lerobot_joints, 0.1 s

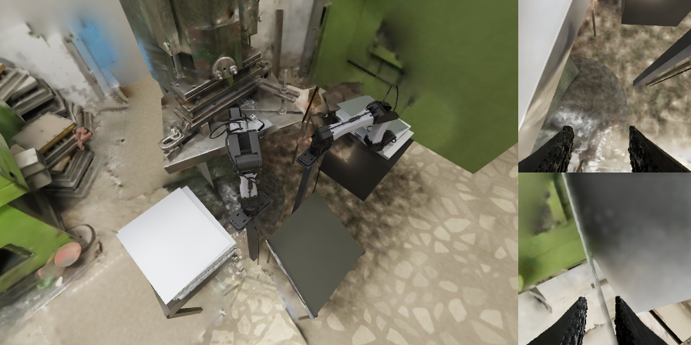R joints -119 161 74 49 -53 80, -115 -717 189, 46 -80 -38, 13 49 -86, 23. L joints -34 86 52 -32 26 48, 228 -14 418, 4 -56 -83, -100 -4 -2, 43. Camera -339 515 1358, 38 -38 -85, -71 -71 0
{"right_j1.pos": -118.9, "right_j2.pos": 160.8, "right_j3.pos": 74.1, "right_j4.pos": 49.3, "right_j5.pos": -52.7, "right_j6.pos": 80.0, "right_grip.pos": 24, "left_j1.pos": -34.0, "left_j2.pos": 85.9, "left_j3.pos": 51.6, "left_j4.pos": -32.3, "left_j5.pos": 26.3, "left_j6.pos": 48.0, "left_grip.pos": 46}

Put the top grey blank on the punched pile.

{"right_j1.pos": -119.3, "right_j2.pos": 161.4, "right_j3.pos": 75.7, "right_j4.pos": 46.3, "right_j5.pos": -52.4, "right_j6.pos": 77.1, "right_grip.pos": 40, "left_j1.pos": -28.9, "left_j2.pos": 81.3, "left_j3.pos": 47.0, "left_j4.pos": -35.1, "left_j5.pos": 23.0, "left_j6.pos": 44.8, "left_grip.pos": 90}
